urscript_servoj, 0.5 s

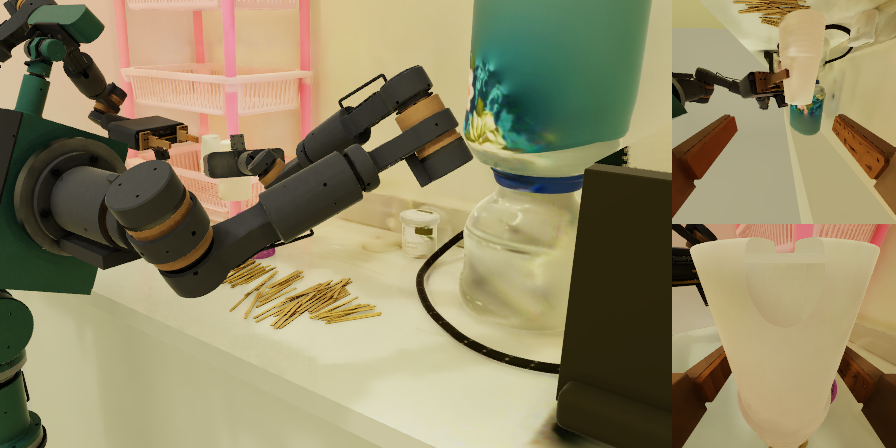R joints -126 -58 -40 130 -23 -33 -47, 429 -44 226, 53 82 -21, 84 -54 0, 59. L joints 119 -117 -54 -95 63 118 -49, 396 86 262, 6 -99 -8, 100 6 1, 68. Camera -438 -1005 507, 74 59 -31, 62 -78 0
servoj([-2.1951, -1.0140, -0.6970, 2.2645, -0.3967, -0.5826, -0.8283]) # right
rq_move(46) # right
servoj([2.0770, -2.0429, -0.9507, -1.6666, 1.0920, 2.0621, -0.8610]) # left
rq_move(13) # left

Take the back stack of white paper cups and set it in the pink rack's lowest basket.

servoj([-2.2096, -1.0392, -0.6638, 2.3345, -0.4358, -0.5791, -0.8338]) # right
rq_move(55) # right
servoj([2.1525, -2.0569, -0.9800, -1.4291, 1.1293, 2.0999, -0.9274]) # left
rq_move(17) # left
